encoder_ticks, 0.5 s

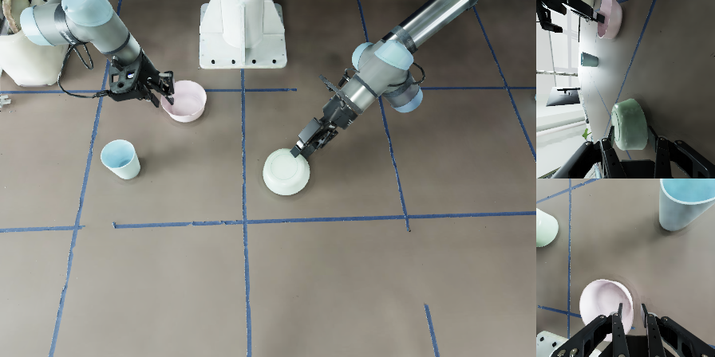R joints 19 -84 111 -58 106 81, 269 -216 38, 0 26 -96, -2 -96 -26, 37. L joints -24 -110 -81 -172 -87 67, 451 131 58, 45 -66 -61, -34 51 -79, 64. Camera 854 -7 804, -41 7 -91, 6 100 5
2267,1088,3312,1385,3249,2969,37,1771,793,1126,92,1061,2806,64

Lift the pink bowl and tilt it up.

2266,1086,3315,1382,3246,2971,0,1774,786,1145,78,1065,2806,64
